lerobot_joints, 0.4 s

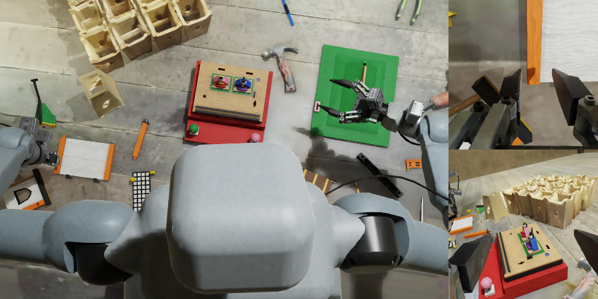R joints -77 38 21 75 48 23 -68, 369 -270 296, 43 88 -19, 89 -45 -9, 80. L joints 41 -17 45 -73 -74 34 8, 243 543 58, 0 -1 -100, -17 -99 1, 29. Camera 13 18 1544, 17 -1 -99, -3 -100 0
{"right_j1.pos": -77.1, "right_j2.pos": 38.0, "right_j3.pos": 20.7, "right_j4.pos": 74.5, "right_j5.pos": 47.5, "right_j6.pos": 23.0, "right_j7.pos": -68.1, "right_grip.pos": 79, "left_j1.pos": 41.1, "left_j2.pos": -16.6, "left_j3.pos": 45.1, "left_j4.pos": -72.6, "left_j5.pos": -73.6, "left_j6.pos": 34.1, "left_j7.pos": 8.4, "left_grip.pos": 29}

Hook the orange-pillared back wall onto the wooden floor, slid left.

{"right_j1.pos": -77.1, "right_j2.pos": 38.0, "right_j3.pos": 20.7, "right_j4.pos": 74.5, "right_j5.pos": 47.5, "right_j6.pos": 23.0, "right_j7.pos": -68.1, "right_grip.pos": 79, "left_j1.pos": 41.3, "left_j2.pos": -18.4, "left_j3.pos": 45.3, "left_j4.pos": -70.3, "left_j5.pos": -73.5, "left_j6.pos": 33.5, "left_j7.pos": 8.6, "left_grip.pos": 29}
